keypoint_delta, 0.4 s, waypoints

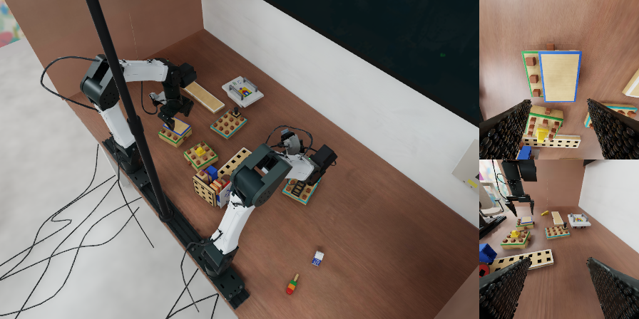R 129 925 721, -54 24 81, 83 -2 56, 83. L -238 979 898, 0 100 0, 58 0 82, 83. Camera 1070, 0 81 59, 100 0 0

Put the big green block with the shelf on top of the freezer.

R500500500496500497504500503 L498538505500501503496500495
